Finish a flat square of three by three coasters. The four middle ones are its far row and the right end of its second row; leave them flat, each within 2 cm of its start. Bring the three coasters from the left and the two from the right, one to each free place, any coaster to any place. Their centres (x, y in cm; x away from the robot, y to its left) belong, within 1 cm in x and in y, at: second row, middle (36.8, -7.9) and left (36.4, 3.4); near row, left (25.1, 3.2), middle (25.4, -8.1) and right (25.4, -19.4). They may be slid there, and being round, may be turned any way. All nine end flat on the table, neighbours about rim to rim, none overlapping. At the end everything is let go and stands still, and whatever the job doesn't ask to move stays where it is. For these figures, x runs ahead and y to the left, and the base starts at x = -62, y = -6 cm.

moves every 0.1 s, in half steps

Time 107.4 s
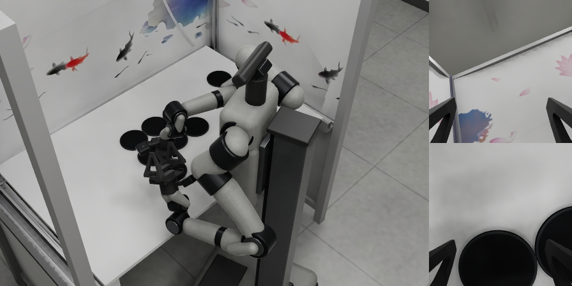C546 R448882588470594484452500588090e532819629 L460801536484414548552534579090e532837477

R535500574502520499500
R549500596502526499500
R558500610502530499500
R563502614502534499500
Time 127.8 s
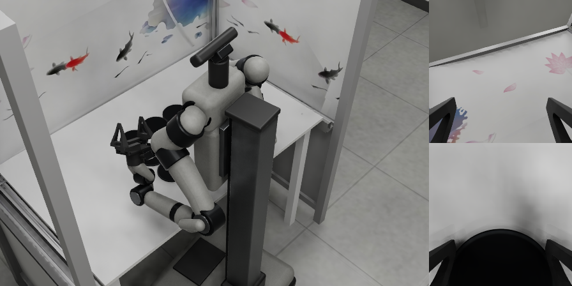C546 R533892677496591542600500509090e540845582 L433801566492414550563534569090e495837496

R508512467494506499500e484498475 Le503500500
R506514478494504499500e496498488 Le503500500
R506508475494506499500
R508508477494506499500e498498487 Le503500500
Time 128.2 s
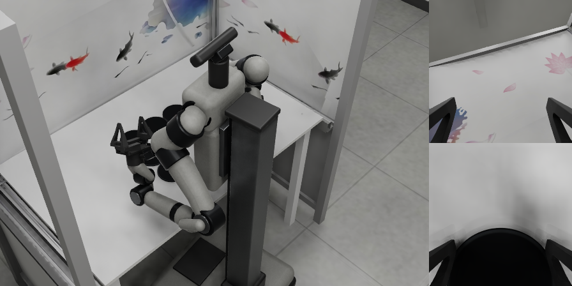C546 R533892675497591541600500506090e538845579 L433801566492414550564535569090e495837496

R506496488
R505496496e500500503 Le502500499
R503484508
R499488508e497502510 Le502500499
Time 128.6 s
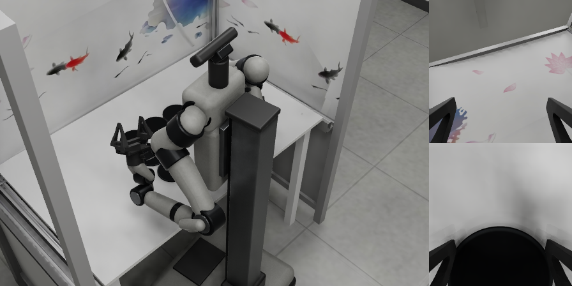C546 R534891673498592538600500505090e537845579 L433801566492414550563535569090e496837496

R498476517507500500500
R498482511507498500500e502500499 Le502500499
R500472517512500499500
R501484512507500500500e500500500 Le502500499
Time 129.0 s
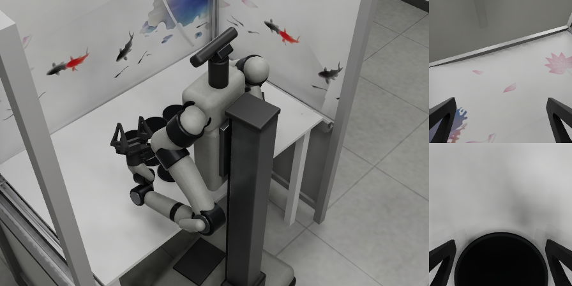C546 R533887675498591542600500506090e537845580 L433801566492414550564535569090e496837496

R500478507510500500500
R501474502513500500500
R501480502511502502500
R509496498
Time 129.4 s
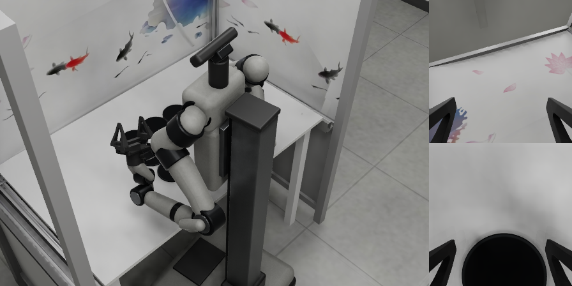C546 R532883676496588547600501506090e539845578 L433801566492414550564535569090e496837496

R506500501
R506500501
R504500502
R504500502
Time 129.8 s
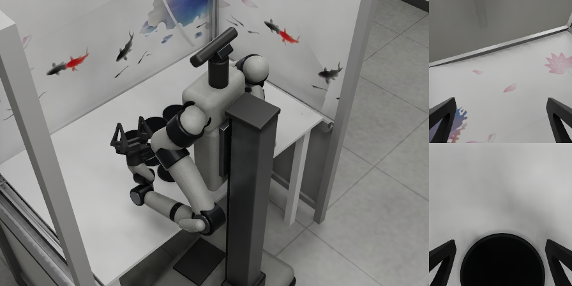C546 R533883676497588548600501505090e539844577 L433801566492414550564535569090e496837496

hold
hold
hold
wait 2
R491500512499492498500
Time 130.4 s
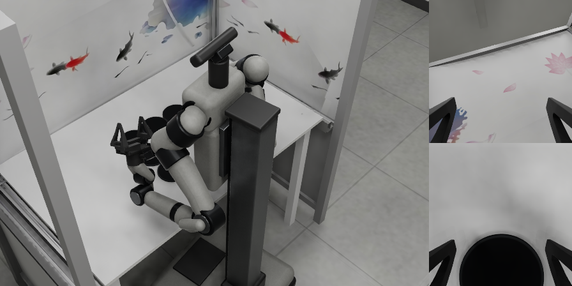C546 R533883676498588548600500505090e540844578 L433801566492414550564535569090e496837496

R484502522497486500500
R467502540496476501500
R450500550495470504500e522504569
R432496566494462502500e530498593
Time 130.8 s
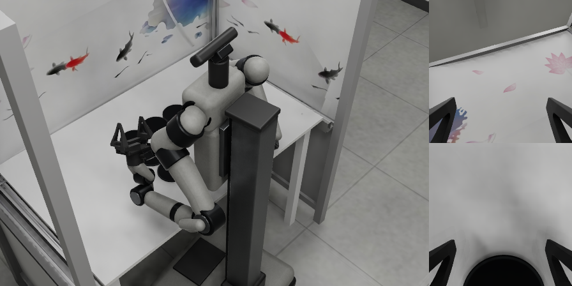C546 R528883684491589546598499521090e546844588 L433801566492414550564535569090e496837496

R429496576494458499500
R418494581494454499500
R414490582493454498500
R405488584493454498500
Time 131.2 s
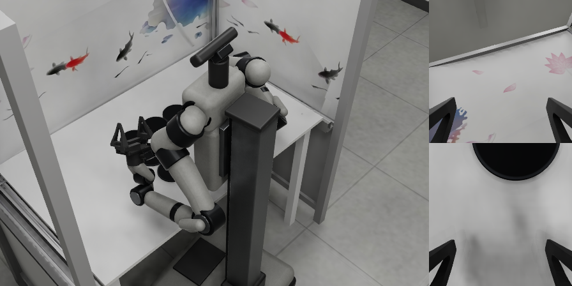C546 R513883699480591536587500549090e552839612 L433801566492414550564535569090e496837496

R400482587495456496500
R391482582494460495500
R389482578495464494500
R388482567497472492500
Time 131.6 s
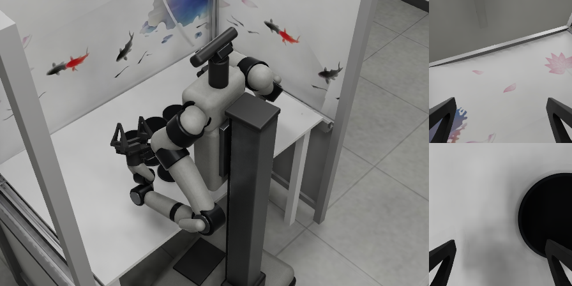C546 R492884712476594524571500570090e548828637 L433801566492414550564535569090e496837496

R389484556497480492500
R400492530496494495500
R417498512495504496500
R444508495496508498500e441496512
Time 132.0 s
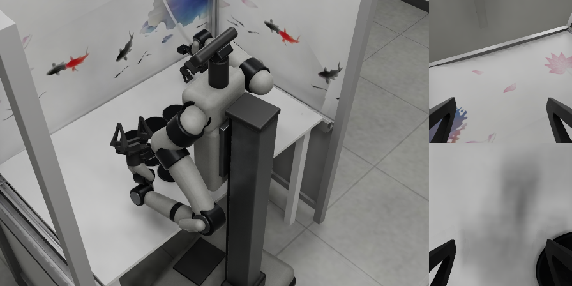C546 R475883718479596521569499572090e533821648 L433801566492414550563535569090e496837496

R461514482495506496500e461502502
R482508489
R492502499
R497498500
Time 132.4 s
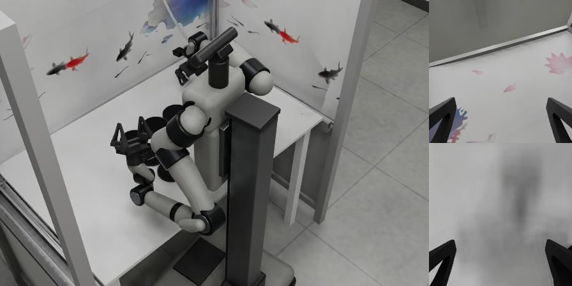C546 R472885716480596520571500570090e529822648 L433801566492414550563535569090e496837496

hold
hold
hold
hold
B503497495
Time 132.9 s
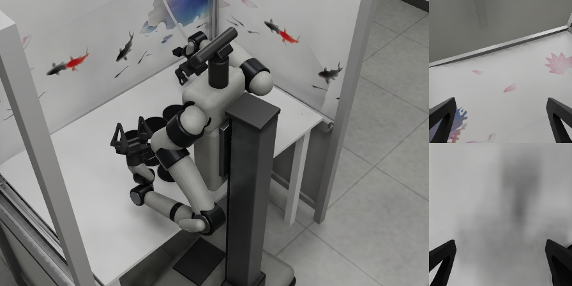C546 R472885716481596520571500571090e530821648 L433801566492414550564535569090e495837496

B505493489
B506490485
B507487483
B507486482
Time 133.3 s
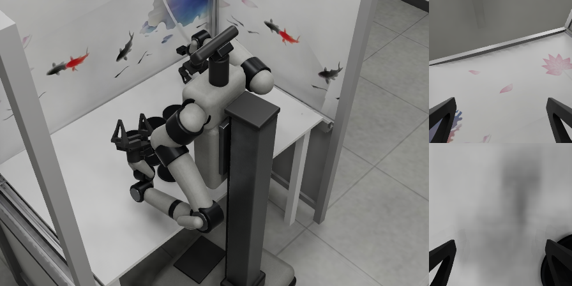C546 R477885719481596520573500569090e532821650 L434801570493414551565534567090e494837499

B507486482
B507485482
B507485482
B507485482
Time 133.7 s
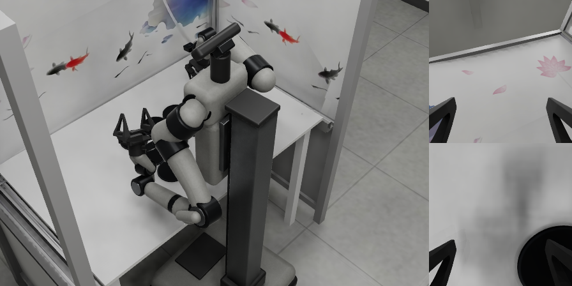C546 R484885724482596521575500566090e536821653 L435801577495414551568534565090e493837503

B507485482
B507486482
B507486482
B507486482
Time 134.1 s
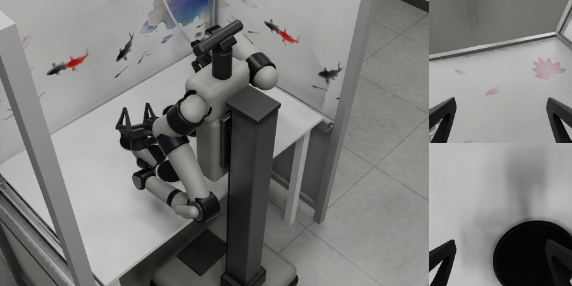C546 R491885729483596521578500563090e541821656 L437801583497414551570534562090e491837508

B507486482
B507485482
B507485482
B506489487
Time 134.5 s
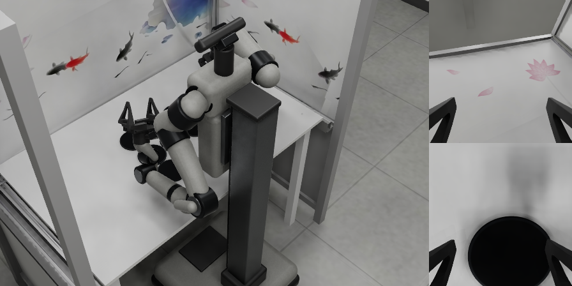C546 R498885733484596522580500560090e545821658 L439801590499414551573534559090e490837512

B504493493
hold
hold
hold
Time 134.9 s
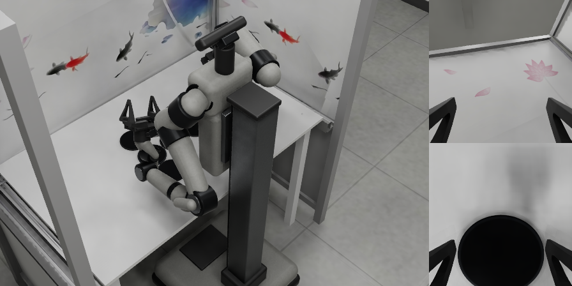C546 R500885734484596522581500559090e546821659 L439801592500414551573534559090e490837513

hold
R490510513
R482520524
R476524524
R476520519
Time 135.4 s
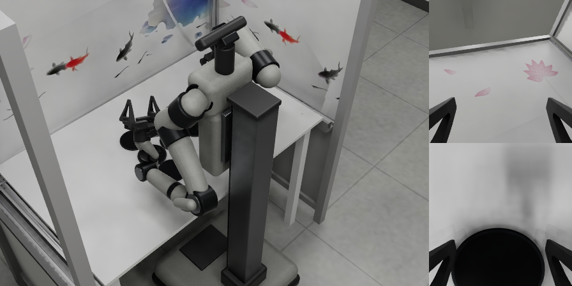C546 R499889738486597522581499559090e542819662 L439801592500414551573534559090e490837513

R486518511
R489518503
R494516497
R499514493
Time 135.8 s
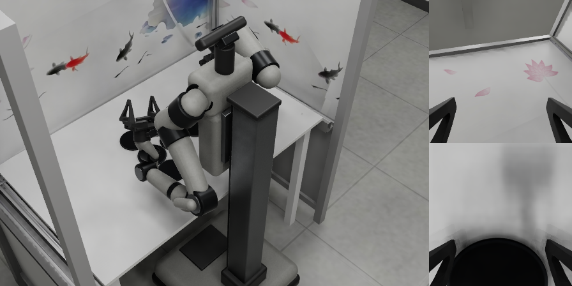C546 R499892739485596522581499559090e541818662 L439801592500414551573534559090e490837513

R503514486
R508516480
R511516477500502503500
R519520471
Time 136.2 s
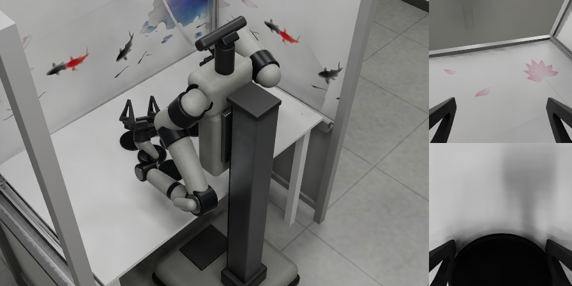C546 R499893736483596524581500559090e543821660 L439801592500414551573534559090e490837513

R524522464497504500500
R526524459
R526522456496504499500
R528520454
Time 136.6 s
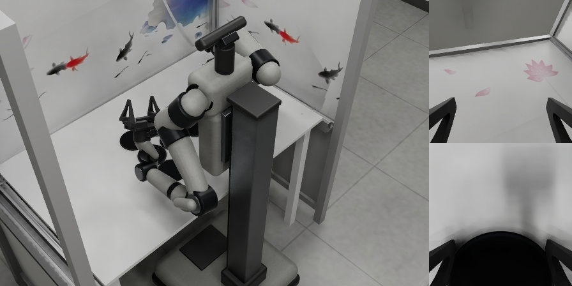C546 R502893732483595525582500557090e548825655 L439801592500414551573534559090e490837513

R529520453
R531520454
R531518454
R531518454
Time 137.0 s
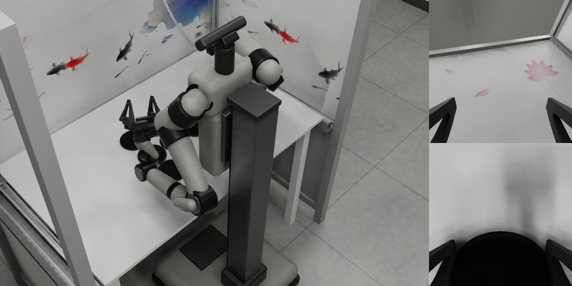C546 R505893727483595526582500557090e553829650 L439801592500414551573534559090e490837513

R529518456
R528518454496498499500
R529518453496496499500
R531518454494496497500
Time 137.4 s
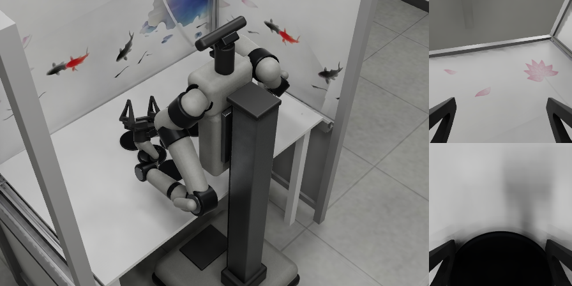C546 R509893722482595526581499558090e558831645 L439801592500414551573534559090e490837513

R529518456494494497500
R529518456494494497500
R529518453494494497500
R529516453493494499500
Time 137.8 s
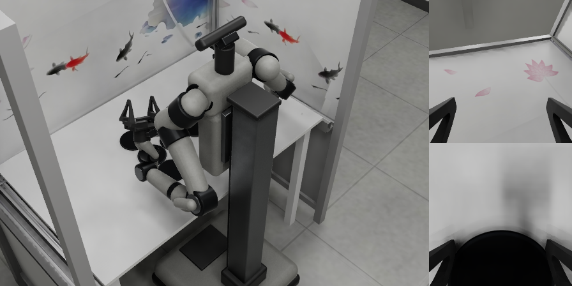C546 R513893717482595526579498561090e563831641 L439801592500414551573534559090e490837513

R528516454493494499500
R526516456493494499500
R526516456494494500500
R526516456494496500500
